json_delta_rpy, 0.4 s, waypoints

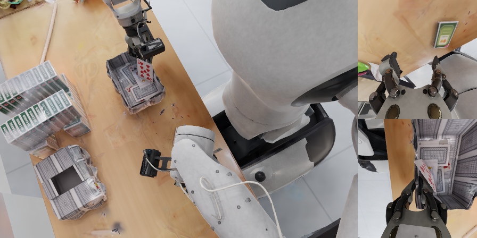R 203 -273 100, -2 50 -87, 100 -3 -3, 7. L 250 96 111, -4 -6 -100, -61 -79 7, 81. Camera 336 195 852, -16 -31 -94, -88 47 0

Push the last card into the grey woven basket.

{"right": {"position": {"x": 0.9, "y": -2.4, "z": 23.8}, "rotation": {"roll": -8.9, "pitch": 15.1, "yaw": 0.6}, "grip": 0.00}, "left": {"position": {"x": -0.1, "y": 0.1, "z": -0.1}, "grip": 0.68}}
